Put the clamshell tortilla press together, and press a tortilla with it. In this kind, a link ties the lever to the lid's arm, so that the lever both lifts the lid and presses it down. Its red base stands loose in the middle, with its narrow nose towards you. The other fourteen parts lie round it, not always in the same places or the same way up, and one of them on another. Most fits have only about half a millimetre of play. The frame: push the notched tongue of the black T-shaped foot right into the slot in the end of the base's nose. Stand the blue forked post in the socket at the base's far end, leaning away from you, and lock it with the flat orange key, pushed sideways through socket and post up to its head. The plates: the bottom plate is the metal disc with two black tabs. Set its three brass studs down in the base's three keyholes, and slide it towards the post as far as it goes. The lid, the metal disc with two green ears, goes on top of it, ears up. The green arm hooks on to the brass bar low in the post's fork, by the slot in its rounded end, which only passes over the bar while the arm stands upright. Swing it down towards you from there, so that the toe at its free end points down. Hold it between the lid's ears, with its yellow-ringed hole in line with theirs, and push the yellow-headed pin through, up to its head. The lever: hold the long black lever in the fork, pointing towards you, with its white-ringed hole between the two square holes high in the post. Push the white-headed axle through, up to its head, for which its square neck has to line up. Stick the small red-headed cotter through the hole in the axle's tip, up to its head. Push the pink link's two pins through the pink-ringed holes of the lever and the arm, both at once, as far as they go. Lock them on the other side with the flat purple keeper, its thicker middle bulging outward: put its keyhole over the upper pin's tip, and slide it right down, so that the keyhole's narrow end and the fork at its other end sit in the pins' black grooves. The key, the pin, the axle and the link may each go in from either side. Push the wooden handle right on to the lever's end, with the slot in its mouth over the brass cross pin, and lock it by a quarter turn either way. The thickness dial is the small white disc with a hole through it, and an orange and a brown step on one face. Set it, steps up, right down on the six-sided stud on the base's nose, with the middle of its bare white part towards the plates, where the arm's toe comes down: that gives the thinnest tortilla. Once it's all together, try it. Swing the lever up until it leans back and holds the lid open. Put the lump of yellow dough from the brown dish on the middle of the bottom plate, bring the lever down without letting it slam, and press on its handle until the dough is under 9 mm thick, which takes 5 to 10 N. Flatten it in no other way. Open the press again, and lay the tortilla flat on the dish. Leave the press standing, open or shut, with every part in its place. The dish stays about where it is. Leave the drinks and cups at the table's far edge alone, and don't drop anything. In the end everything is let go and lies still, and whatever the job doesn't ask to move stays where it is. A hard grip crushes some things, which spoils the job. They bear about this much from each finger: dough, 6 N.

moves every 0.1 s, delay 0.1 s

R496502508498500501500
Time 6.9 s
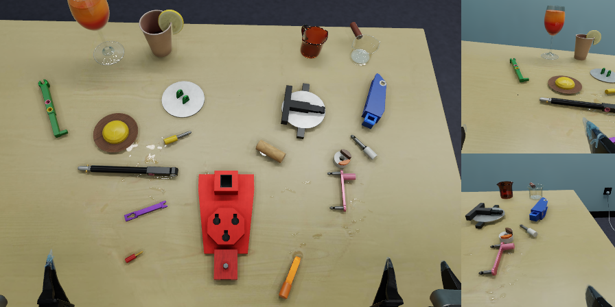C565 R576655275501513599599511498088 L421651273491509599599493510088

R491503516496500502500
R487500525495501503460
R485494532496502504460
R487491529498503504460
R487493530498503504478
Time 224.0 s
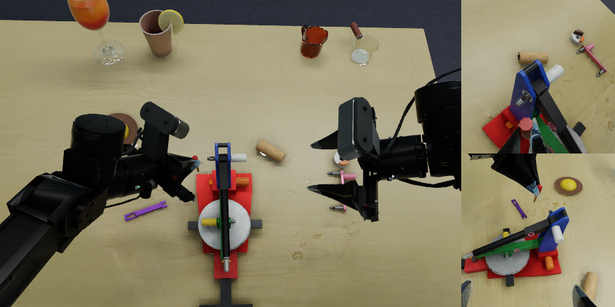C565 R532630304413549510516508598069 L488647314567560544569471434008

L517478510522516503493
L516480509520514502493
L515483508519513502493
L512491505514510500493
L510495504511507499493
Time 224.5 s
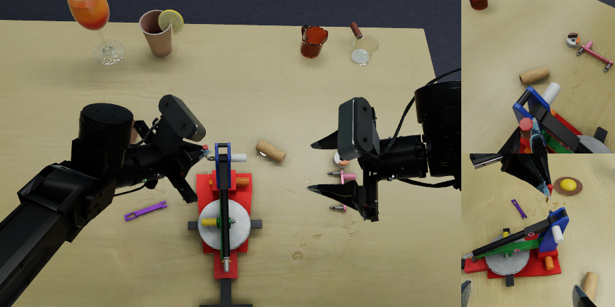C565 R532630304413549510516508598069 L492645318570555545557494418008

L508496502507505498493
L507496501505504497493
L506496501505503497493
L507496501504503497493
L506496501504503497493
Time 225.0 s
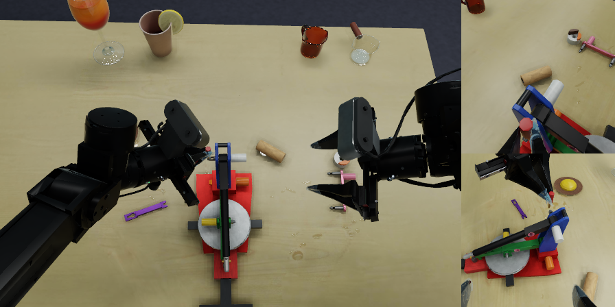C565 R532630304413549510516508598069 L492648318571555545554498416008

L506496501504503496493
L506494500504503496493
L506491501504503497493
L506489501504502497493
L506489501504502497493
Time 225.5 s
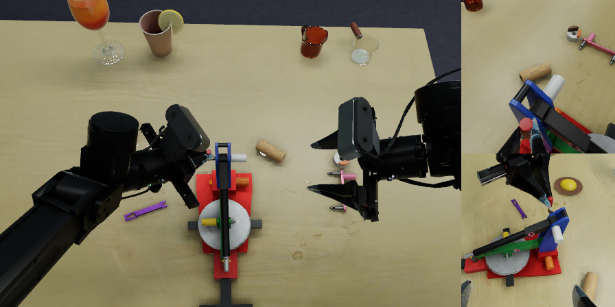C565 R532630304413549510516508598069 L493650318571554544554498416008

L506488501504502497493
L505488502504502497493
L504490501503502497493
L503492501502502498493
L502495500
L501497500
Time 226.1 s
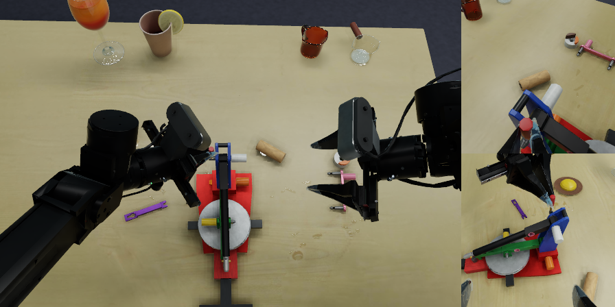C565 R532630304413549510516508598069 L494648319573551545552499415008

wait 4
L500502500500500499493
L500504500
L500507501
L500509501
L500509500
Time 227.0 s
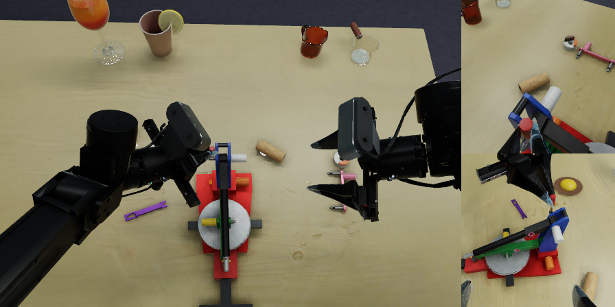C565 R532630304413549510516508598069 L494648319574550545551500414008

L500510500
L500510501
L500510501
L500511500
L500510499
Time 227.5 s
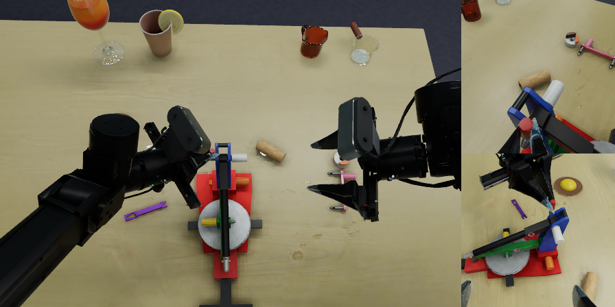C565 R532630304413549510516508598069 L494651319574550545551500414008

L500508499
L500506500
L500506500
L500506499
L500505499
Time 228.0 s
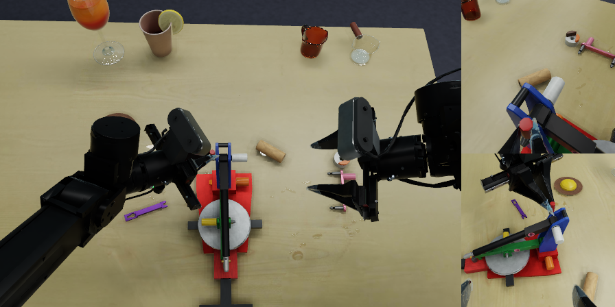C565 R532630304413549510516508598069 L494652319574550545551500414008

L500504500
L500504500
L500503499
hold
hold
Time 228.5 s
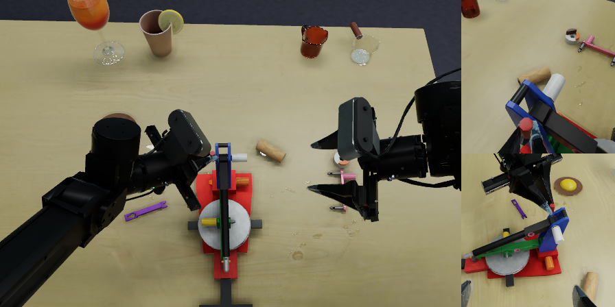C565 R532630304413549510516508598069 L494653319574550545552500414008

hold
R506507502 L499500500
R512513505500500498500 L498500500
R520522508501500497465 L498500499
R525528509501499495465
R522525508501499495476
